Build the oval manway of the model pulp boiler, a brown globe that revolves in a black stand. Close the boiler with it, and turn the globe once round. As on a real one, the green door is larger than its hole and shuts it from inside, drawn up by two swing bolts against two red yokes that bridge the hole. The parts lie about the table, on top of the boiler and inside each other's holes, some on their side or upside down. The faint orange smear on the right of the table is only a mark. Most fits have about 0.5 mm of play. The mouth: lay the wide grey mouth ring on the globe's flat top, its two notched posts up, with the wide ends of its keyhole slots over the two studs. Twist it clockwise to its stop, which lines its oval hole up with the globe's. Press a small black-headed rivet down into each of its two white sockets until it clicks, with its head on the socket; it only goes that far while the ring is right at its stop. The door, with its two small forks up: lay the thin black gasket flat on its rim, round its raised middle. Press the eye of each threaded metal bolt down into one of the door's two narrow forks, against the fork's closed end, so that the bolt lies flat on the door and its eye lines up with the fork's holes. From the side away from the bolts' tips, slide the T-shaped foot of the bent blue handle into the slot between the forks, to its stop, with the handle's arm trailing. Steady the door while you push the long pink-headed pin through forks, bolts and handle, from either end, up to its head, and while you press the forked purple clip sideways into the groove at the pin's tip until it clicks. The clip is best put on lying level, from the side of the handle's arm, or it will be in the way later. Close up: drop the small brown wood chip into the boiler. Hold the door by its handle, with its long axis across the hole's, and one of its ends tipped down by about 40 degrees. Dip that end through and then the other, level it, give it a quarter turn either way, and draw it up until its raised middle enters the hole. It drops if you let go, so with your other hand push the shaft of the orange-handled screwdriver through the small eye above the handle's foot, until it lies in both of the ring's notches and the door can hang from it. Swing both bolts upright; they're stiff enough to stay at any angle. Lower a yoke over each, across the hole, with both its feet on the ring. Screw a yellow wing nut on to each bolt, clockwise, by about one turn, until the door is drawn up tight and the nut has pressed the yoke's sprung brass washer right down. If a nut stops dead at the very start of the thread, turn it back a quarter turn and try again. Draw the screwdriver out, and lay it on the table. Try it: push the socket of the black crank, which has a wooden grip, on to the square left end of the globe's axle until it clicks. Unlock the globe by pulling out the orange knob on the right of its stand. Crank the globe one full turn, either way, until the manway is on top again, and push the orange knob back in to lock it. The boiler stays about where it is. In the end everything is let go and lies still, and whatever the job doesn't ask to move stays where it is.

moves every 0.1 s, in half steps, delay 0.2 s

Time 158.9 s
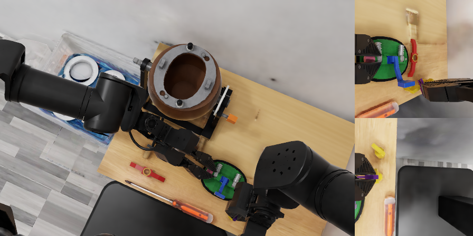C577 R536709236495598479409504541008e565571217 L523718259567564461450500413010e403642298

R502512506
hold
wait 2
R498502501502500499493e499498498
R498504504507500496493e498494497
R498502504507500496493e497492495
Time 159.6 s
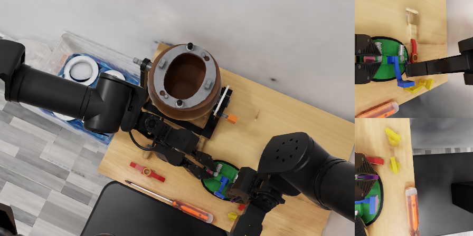C577 R537716244491598485413499549008e566576222 L523718259567564461450500413010e403642298

Re498494497
hold
hold
hold
hold
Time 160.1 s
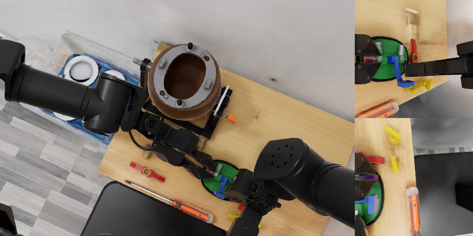C577 R537716244493599488413500550008e566576222 L523718259567564461450500413010e403642298

R501502502504500499493e501496497
R503506505513500494493e498492494
R503508505518502490493e497490492
R499504503513500494493e497492492
Re498496497
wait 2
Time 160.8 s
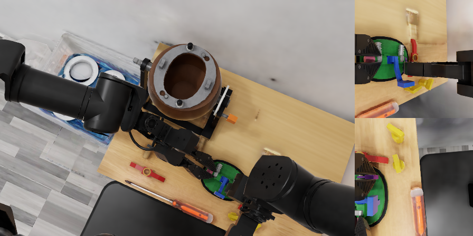C577 R538717245498600498413500550008e565574220 L523718259567564461450500413010e403642298

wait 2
R501502502505500497493e498498501
R503506505513500491493e498498501
R503506505518500488493e500500500
R504504507516500492493e501502502
R503502505508500497493e503502501
